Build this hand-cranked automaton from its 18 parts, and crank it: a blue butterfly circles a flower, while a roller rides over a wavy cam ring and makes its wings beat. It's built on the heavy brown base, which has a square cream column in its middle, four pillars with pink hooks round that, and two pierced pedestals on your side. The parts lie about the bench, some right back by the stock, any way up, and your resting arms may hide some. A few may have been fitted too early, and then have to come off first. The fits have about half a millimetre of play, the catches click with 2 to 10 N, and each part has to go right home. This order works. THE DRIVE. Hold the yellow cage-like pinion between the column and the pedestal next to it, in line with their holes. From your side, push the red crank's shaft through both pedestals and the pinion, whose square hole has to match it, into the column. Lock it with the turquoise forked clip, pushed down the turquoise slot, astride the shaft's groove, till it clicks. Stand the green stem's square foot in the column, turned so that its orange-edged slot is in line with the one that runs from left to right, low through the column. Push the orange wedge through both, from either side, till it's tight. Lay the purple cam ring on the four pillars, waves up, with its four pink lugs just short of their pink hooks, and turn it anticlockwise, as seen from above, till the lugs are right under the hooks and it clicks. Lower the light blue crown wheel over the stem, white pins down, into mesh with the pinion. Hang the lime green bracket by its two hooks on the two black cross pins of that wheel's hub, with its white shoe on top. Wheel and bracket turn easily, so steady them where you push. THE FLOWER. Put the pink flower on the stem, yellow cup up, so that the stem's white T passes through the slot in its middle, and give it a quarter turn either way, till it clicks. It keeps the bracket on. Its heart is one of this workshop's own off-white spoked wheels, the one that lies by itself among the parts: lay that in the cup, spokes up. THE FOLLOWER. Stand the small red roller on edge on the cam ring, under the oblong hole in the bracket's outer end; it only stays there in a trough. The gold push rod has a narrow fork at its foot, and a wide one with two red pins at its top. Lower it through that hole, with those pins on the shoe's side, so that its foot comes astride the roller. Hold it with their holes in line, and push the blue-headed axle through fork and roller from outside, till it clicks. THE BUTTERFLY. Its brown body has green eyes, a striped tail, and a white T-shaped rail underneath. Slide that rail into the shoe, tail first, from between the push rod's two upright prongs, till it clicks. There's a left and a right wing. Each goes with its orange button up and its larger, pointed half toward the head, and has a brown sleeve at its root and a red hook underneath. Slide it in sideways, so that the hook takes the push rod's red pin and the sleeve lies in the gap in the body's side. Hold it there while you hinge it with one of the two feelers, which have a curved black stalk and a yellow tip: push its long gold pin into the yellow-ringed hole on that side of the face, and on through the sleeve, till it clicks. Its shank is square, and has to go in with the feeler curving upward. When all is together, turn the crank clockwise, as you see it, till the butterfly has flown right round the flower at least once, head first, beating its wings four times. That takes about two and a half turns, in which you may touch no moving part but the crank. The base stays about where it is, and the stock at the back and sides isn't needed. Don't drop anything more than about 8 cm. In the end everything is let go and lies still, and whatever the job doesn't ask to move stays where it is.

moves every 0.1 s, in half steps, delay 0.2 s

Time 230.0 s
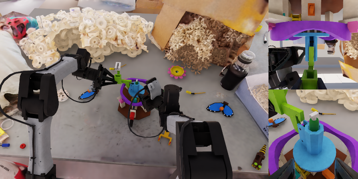C553 R511660371444534576581501559050 L481654383594533492509498600018

L515506494
L515506494504506499490
L515506494504506499490
L515506494
L515506494
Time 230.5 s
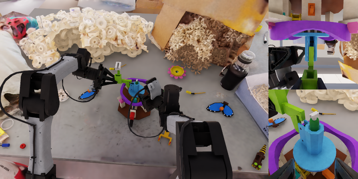C553 R511660371444534576581501559050 L481654383594533491509500600018

L515506494
L515506494
L515506494
L509504493502502500490
L501500494
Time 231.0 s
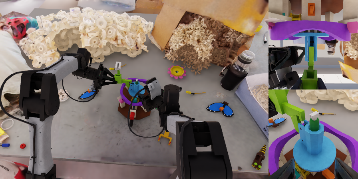C553 R511660371444534576581501559050 L481654383594533491510500600018

L501504492500500500490
L501508492
L501508492
L501508492
L501506492
L501506492
L501506492
L501506492
L501506492
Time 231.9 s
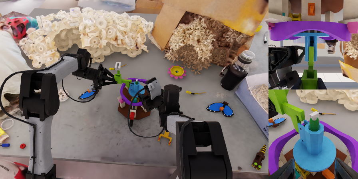C553 R511660371444534576581501559050 L481655383594532491510499600018

L497500496
L490496499
L490494499
L490494499
L492494499
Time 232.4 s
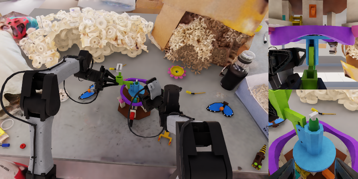C553 R511660371444534576581501559050 L482656382594532490511498599018

L494494499
L498496498
L498496498
L498496498
L498496498
